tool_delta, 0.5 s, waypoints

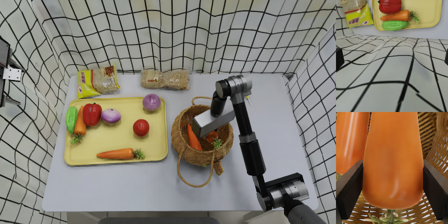R 161 881 400, 3 100 -2, 87 -2 50, 40. L -390 536 380, 2 95 30, 0 30 -95, 82. Camera 981, 0 87 49, 100 0 0

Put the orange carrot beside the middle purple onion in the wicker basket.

R490502520490508497485 L500500500
